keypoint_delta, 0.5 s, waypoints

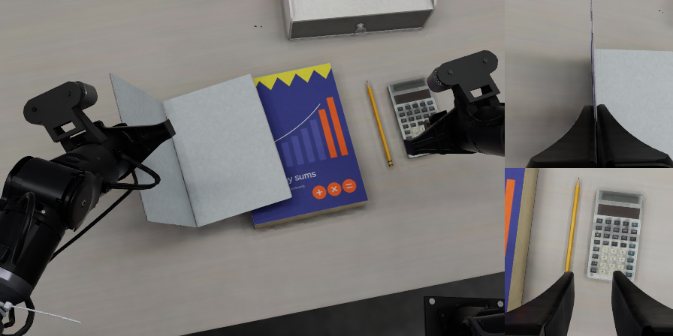R 265 738 256, -13 92 38, 95 0 33, 27. L -159 696 221, 15 84 52, 90 -33 28, 3. Camera 892, 0 97 25, 100 0 0

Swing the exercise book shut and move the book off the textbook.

R500500500496500498504500501 L381533499504504489510500496
